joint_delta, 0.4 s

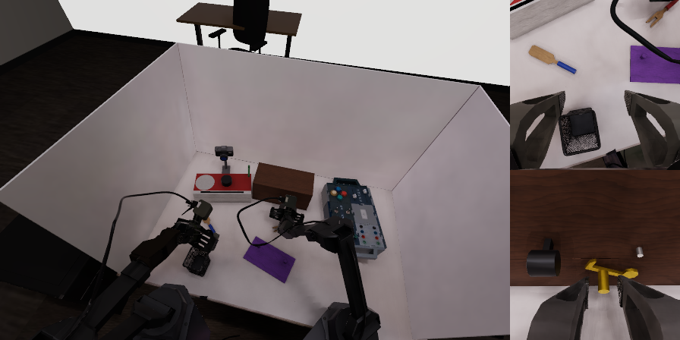R joints 33 42 24 59 -45 -26, 490 -114 44, 85 -13 -51, -15 -99 0, 26. L joints -17 -36 58 -10 38 12, 243 198 217, 43 -23 -87, -39 -92 5, 69. Camera -66 26 987, 63 3 -78, 9 -100 3

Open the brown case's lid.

R520471527523493492502
